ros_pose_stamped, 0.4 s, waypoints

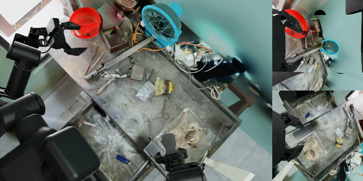R 345 -200 124, 15 22 -96, 89 -46 3, 82. L 376 457 171, 77 -30 -57, -36 -93 0, 108. Camera 209 -128 1395, 15 19 -97, 78 -63 0
right_pose: {position: {x: 0.3450, y: -0.1996, z: 0.1244}, orientation: {x: -0.846, y: -0.517, z: -0.121, w: 0.055}}
right_gripper: {position: 0.0815}
left_pose: {position: {x: 0.3763, y: 0.4570, z: 0.1713}, orientation: {x: 0.870, y: -0.163, z: 0.457, w: 0.085}}
left_gripper: {position: 0.1078}

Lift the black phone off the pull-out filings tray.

right_pose: {position: {x: 0.3295, y: -0.2075, z: 0.0974}, orientation: {x: -0.727, y: -0.685, z: -0.044, w: 0.014}}
right_gripper: {position: 0.0812}
